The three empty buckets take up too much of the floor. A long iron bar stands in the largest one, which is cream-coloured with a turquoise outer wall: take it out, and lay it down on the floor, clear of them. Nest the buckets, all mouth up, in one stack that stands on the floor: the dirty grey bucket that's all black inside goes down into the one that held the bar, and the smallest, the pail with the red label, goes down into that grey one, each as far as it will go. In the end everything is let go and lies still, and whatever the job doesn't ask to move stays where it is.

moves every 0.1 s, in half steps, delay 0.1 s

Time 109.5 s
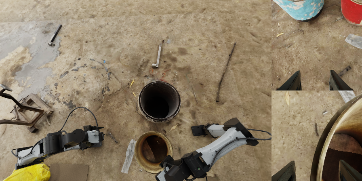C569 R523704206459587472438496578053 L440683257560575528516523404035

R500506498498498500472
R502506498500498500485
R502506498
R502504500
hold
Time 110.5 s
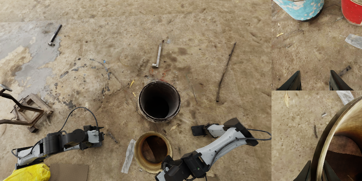C569 R522704206457586471437495578014 L440683257560575528516523404035

R506504499499500496488
R506504499
R504504499
R504488499
R504470499
R504440499498498498490
R508410501500498502490
R513374508500496510490
R507344517505496523490
R503324523505492533490
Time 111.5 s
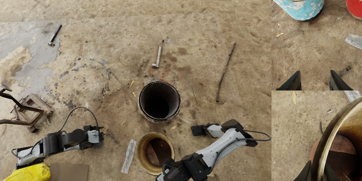C569 R524700205465589470436501577013 L440683257561575528516523404035

R490356527508496538490
R491358533510494540490
R498360542512494540490
R507338550511494544490
R497362544509496546490
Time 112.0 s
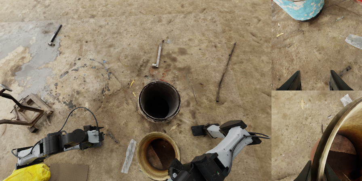C569 R528677206464587467431499573013 L440683257561575528516523404035

R502362553509496550490
R509364562511498550490
R516346567507500558490
R502366555505502557490
R499370557505504561490
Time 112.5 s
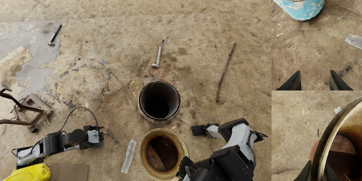C569 R534659210455582464428491569013 L440683257561575528516523404035

R500378555505508561490
R502364555500510567490
R498364552500510569490
R497364548498510566490
R490376541497510562490
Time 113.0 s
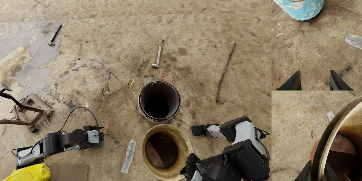C569 R537652214448578465429483568013 L440683257561575528516523404035

R486390536497510556490
R483402534498508552490
R481406531498508550490
R481406531498508550490
R481406531498508550490
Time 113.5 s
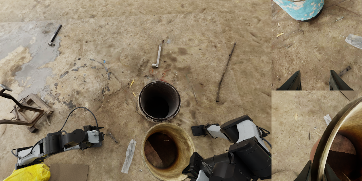C569 R538649215445576465430481568013 L440683257561575528516523404035

R479410529497510548490
R476418523496510542490
R470438512497510534490
R465462501496508524490
R467484493498506514490
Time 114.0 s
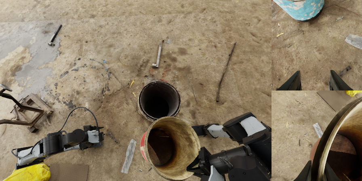C569 R539639220433566466434470569013 L440683257561575528516523404035

R474494488497502506490
R483494489
R487496490
R489498492
R493498495
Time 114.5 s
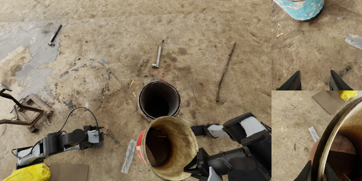C569 R536638219429562467438467571013 L440683257561575528516523404035

hold
hold
hold
R504502501
R504502499
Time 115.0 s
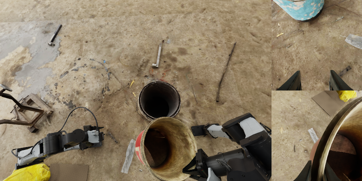C569 R535637219429562467438467571013 L440683257561575528516523404035

R504502499
R504502499
R504502501
R504502501
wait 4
R515492510505500505490
R526482516508500511490
R534460542511506522490
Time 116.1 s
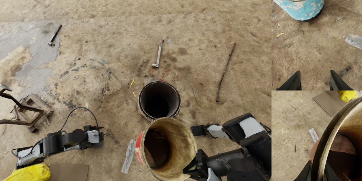C569 R535637218429562466437467570013 L440683257561575528516523404035

R539440563513514532490
R531436590513524532490
R519444604514532530490
R507458602512534524490
R500472603514536516490
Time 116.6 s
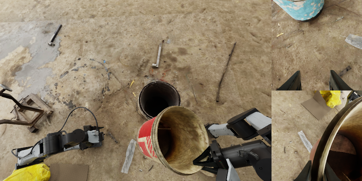C569 R542628229419551473448457574013 L440683257561575528516523404035

R497482601515538510490
R495490586513534506490
R498496579512530504490
R500498577510530502490
R503498573510528502490
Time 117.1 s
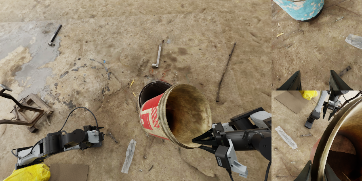C569 R542624246412547493468452582013 L440683257561575528516523404035

R502500569510528500490
R497506562509526497490
R495510562509526495490
R488520555505522491490
R481534548502518486490
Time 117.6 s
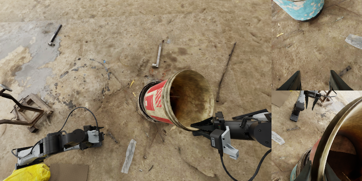C569 R542624259412546509483452586013 L440683257561575528516523404035

R477546531499510480490
R471552516497502477490
R471548506495498479490
R467554501493496479490
R465558503491494476490
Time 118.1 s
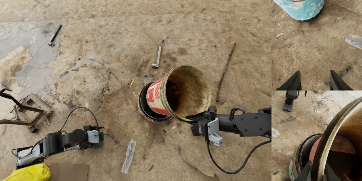C569 R540631266418555515487456589013 L440683257561575528516523404035

R465558505491496476490
R465552505491494478490
R465552505491494478490
R463556504491494478490
R465560507491494476490
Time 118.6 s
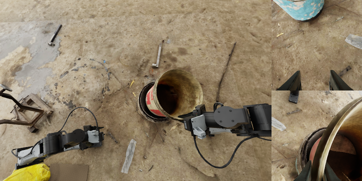C569 R535639268425565511482464592013 L440683257561575528516523404035

R463562504491494476490
R463562504491494476490
R465564503491494476490
R467566503491494476490
R471566504491496478490
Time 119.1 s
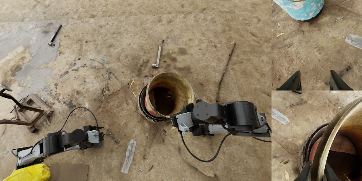C569 R529648270432573507478471593013 L440683257561575528516523404035

R473566504493496479490
R475566506493496481490
R477566507495496483490
R478570509494498485490
R480572509496498489490
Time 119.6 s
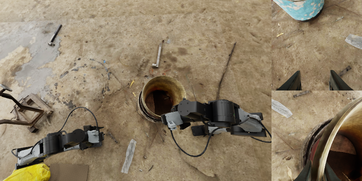C569 R525658272439580504474476594013 L440683257561575528516523404035

R489566508497498495490
R495552505
R502534502
R502522500
R504518501
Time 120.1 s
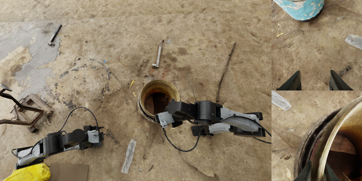C569 R522674274445583502473480594013 L440683257561575528516523404035

R502518498
R500512498
R500510498
R502508498
R500514500
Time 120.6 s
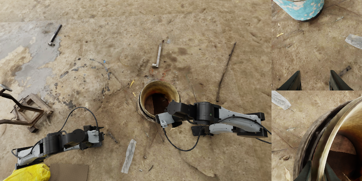C569 R522678274444583502473479594013 L440683257561575528516523404035

R498518500
R496520499
R496520501
R494520501
R494520501
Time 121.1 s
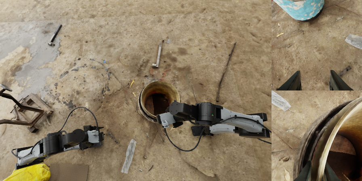C569 R523678274442582502474479594013 L440683257561575528516523404035

R494520501
R496520501
R494520501
R494520501
R494520501
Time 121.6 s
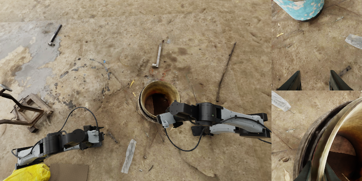C569 R523678274442581502473478594013 L440683257561575528516523404035

R496520501
R496520501
R496520501499500494490
R494520501499500494490
R494520501499500494490
R495520503499500494523
R496518501499500494523
R502522498495502491518
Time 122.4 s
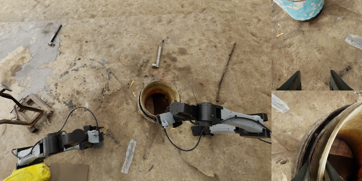C569 R520677275438578504474474593026 L440683257561575528516523404035

R524538489489502478500
R528540488489502476500
R532536489489502478500
R542508488491502480500
R548484489493502481500
